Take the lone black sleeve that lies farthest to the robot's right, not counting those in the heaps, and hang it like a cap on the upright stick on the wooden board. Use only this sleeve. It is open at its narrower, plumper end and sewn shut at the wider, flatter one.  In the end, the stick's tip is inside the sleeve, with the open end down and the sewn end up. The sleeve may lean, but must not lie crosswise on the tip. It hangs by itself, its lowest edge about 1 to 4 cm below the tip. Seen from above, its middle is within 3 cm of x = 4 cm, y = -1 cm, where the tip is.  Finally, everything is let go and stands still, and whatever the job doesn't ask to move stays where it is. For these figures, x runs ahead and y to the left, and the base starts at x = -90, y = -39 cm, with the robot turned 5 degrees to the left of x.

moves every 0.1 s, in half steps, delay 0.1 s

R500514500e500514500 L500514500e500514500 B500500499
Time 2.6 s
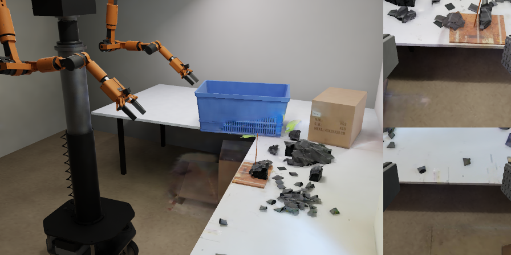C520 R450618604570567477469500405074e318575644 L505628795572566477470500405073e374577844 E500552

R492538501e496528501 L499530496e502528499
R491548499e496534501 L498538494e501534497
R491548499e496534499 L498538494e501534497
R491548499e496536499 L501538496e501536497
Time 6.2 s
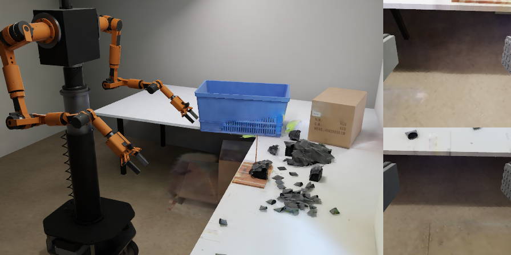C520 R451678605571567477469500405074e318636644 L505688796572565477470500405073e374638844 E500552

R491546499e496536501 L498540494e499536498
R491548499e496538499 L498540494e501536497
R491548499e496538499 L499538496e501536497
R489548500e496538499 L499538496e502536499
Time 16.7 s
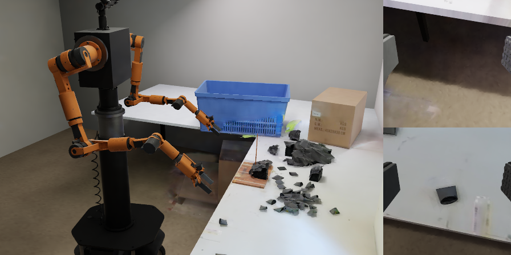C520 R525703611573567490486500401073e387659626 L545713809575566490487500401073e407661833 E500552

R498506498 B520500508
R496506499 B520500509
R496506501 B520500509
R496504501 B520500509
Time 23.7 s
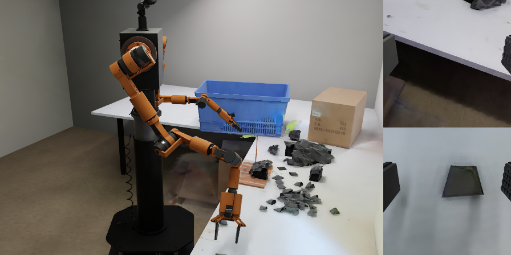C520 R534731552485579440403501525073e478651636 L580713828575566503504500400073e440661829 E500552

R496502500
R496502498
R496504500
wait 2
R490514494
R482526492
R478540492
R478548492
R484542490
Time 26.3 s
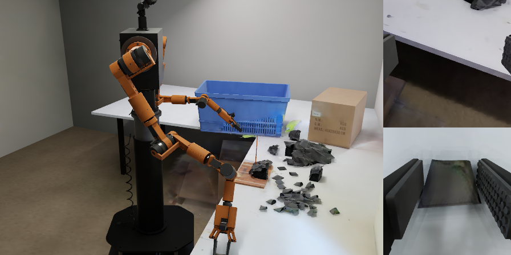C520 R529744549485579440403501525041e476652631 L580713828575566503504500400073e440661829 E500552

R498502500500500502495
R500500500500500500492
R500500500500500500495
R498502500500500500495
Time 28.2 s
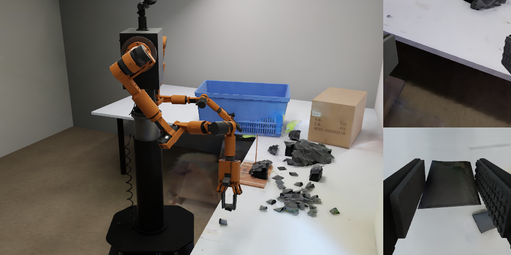C520 R541706589502598479410511542039e482647654 L580713828575566503504500400073e440661829 E500552

R539442620528510482500
R541446624528510482500
R541450626528510482500
R541452626526508482500e494492534
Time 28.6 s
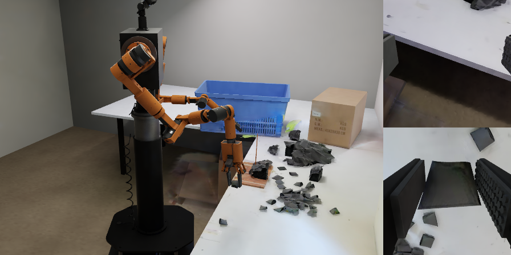C520 R549694614514599498415513551039e484643663 L580713828575566503504500400073e440661829 E500552

R541454628526508482500e486498528
R539460626526508484500
R541460630528508482500
R541462632528508482500e476494544
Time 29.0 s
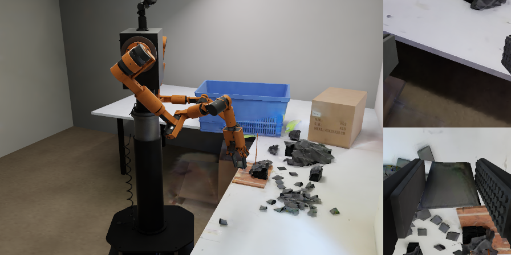C520 R557685638526596514420513559039e483640671 L580713828575566503504500400073e440661829 E500552

R541466632528510482500e466502536
R539472628526508482500
R539472632528508482500
R539476632528508484500e446528502
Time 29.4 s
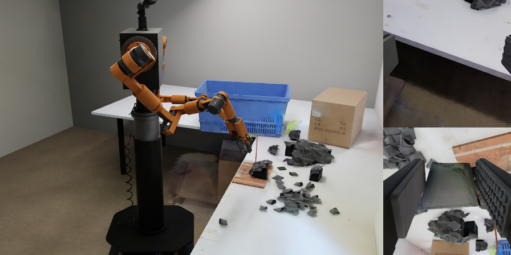C520 R568676670542584533428509568039e475640680 L580713828575566503504500400073e440661829 E500552

R539482630526508484500e444532494
R539486630524508482500
R539490632524508482500
R539496634522506486500e458518498
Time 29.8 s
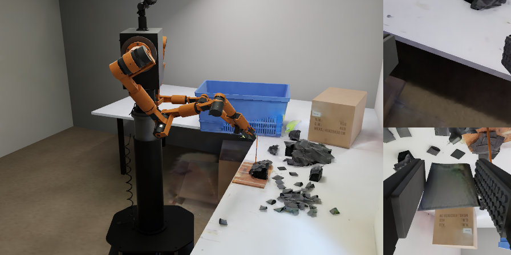C520 R576672694553573543433505574039e466643681 L580713828575566503504500400073e440661829 E500552

R539502632518506488500e472516492
R535508614512504492500
R529514602508502494500
R523516580e508506492
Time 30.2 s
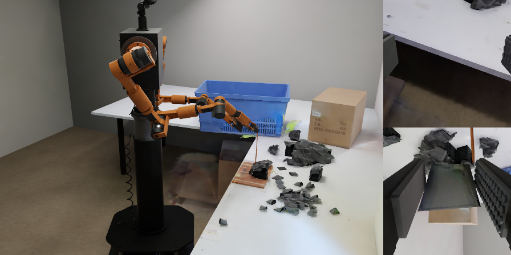C520 R584674722561562549437500577038e460645682 L580713828575566503504500400073e440661829 E500552

R519516562e514506486
R516512538
R508510526
R504506512e508510480
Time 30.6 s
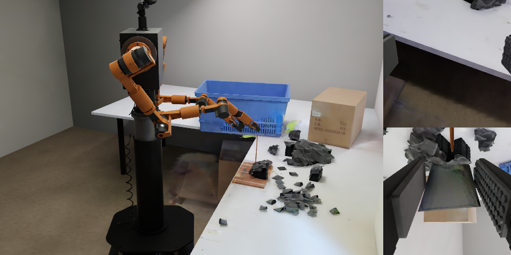C520 R587676732561562550436500577038e462645681 L580713828575566503504500400073e440661829 E500552

Re506512478
R502502496
hold
hold
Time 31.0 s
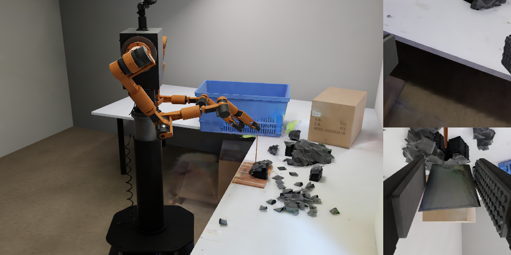C520 R587676733561562550436500577038e463646678 L580713828575566503504500400073e440661829 E500552

hold
R514510506
R530518512
R522522508e524512464
R506524500e514522454
R500532494
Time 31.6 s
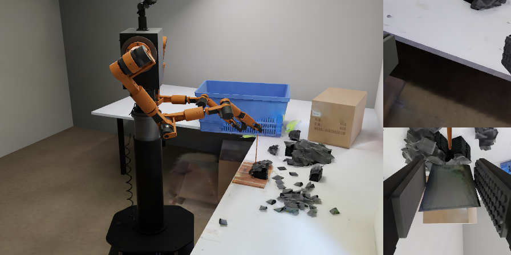C520 R591680735561562550436500577038e467647675 L580713828575566503504500400073e440661829 E500552

R500532496
R498528498e504516464
R498526498e506518458
R498522494
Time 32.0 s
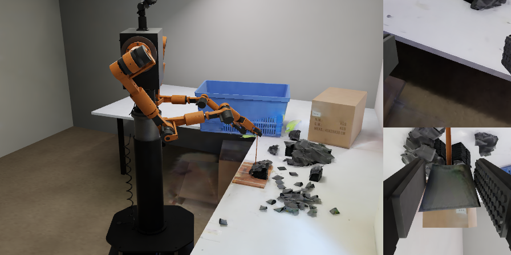C520 R591686734561562550436500577038e468650669 L580713828575566503504500400073e440661829 E500552

R498514498
R500508500
R500502500e504506484
Re504506484
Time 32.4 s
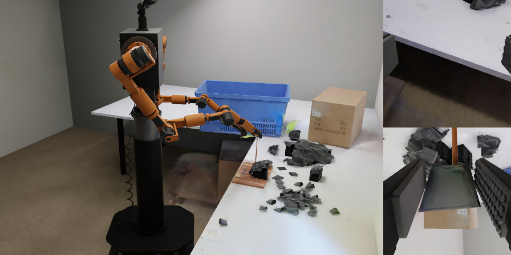C520 R591687734561561550437500577038e468651667 L580713828575566503504500400073e440661829 E500552

hold
hold
hold
R500502500502500500535
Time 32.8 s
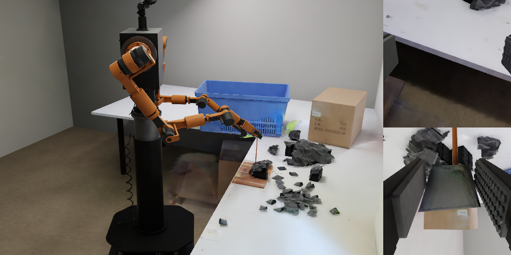C520 R591688734561561550437500577038e468651665 L580713828575566503504500400073e440661829 E500552

R500502500502500500535
R500500500500500500527
R500500500500500500509
hold
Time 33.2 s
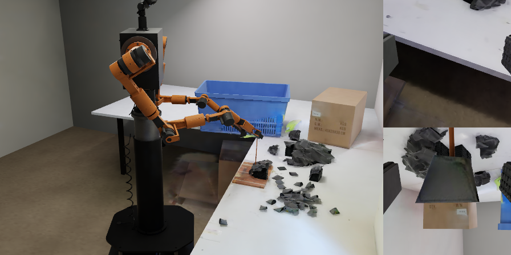C520 R591687734561561551436499577072e468651665 L580713828575566503504500400073e440661829 E500552

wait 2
R490496492
R478492482
R458484466
R444476454
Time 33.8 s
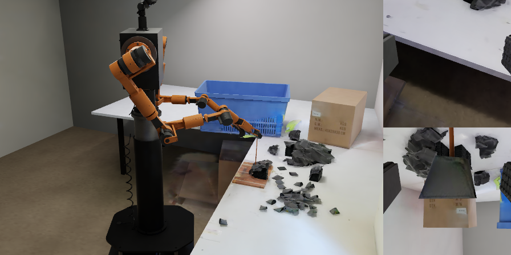C520 R587685732561561551436500577072e465653663 L580713828575566503504500400073e440661829 E500552

R438478450e450526462
R438478450e452522462
R454486462
R468492474
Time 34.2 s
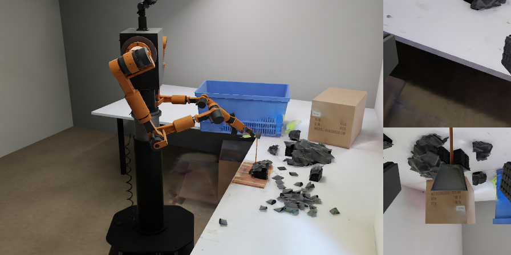C520 R575680722561561551436500577072e456657657 L580713828575566503504500400073e440661829 E500552

R484496488
R496500496
hold
hold
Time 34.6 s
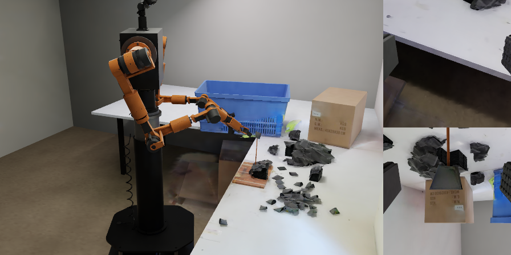C520 R572679720561561551436500577072e453658656 L580713828575566503504500400073e440661829 E500552

hold
hold
hold
hold
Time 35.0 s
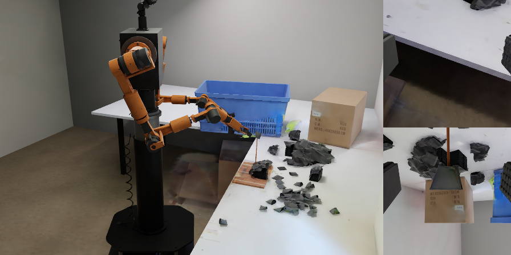C520 R572679720561561551436500577072e453658656 L580713828575566503504500400073e440661829 E500552

hold
hold
hold
hold
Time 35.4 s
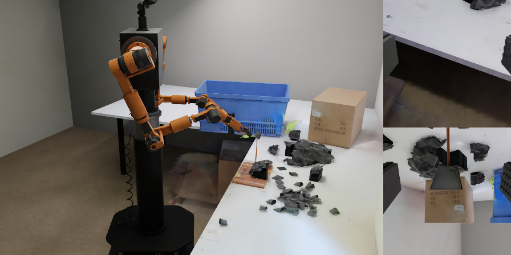C520 R572679720561561551436500577072e453658656 L580713828575566503504500400073e440661829 E500552

hold
hold
hold
hold
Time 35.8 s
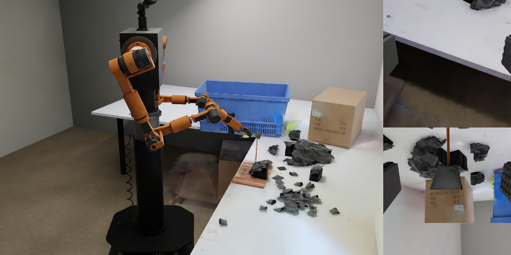C520 R572679720561561551436500577072e453658656 L580713828575566503504500400073e440661829 E500552

done
